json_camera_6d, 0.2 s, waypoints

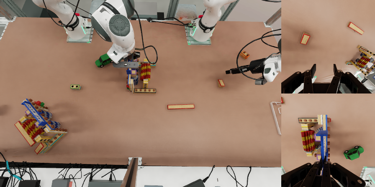R -67 -204 780, 0 6 100, -100 -2 0, 7. L 560 -140 830, -52 4 85, -82 26 -51, 57. Camera 935, 0 -32 -95
{"right": {"position": [-0.067, -0.204, 0.780], "rotation": [-0.024, 0.998, -0.062, -1.000, -0.023, 0.003], "gripper": 0.007}, "left": {"position": [0.560, -0.140, 0.830], "rotation": [0.246, 0.964, 0.106, -0.817, 0.265, -0.512], "gripper": 0.057}}

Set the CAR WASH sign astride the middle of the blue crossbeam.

{"right": {"position": [-0.067, -0.204, 0.780], "rotation": [-0.024, 0.998, -0.062, -1.000, -0.023, 0.003], "gripper": 0.000}, "left": {"position": [0.593, -0.139, 0.846], "rotation": [0.270, 0.957, 0.104, -0.830, 0.286, -0.479], "gripper": 0.058}}
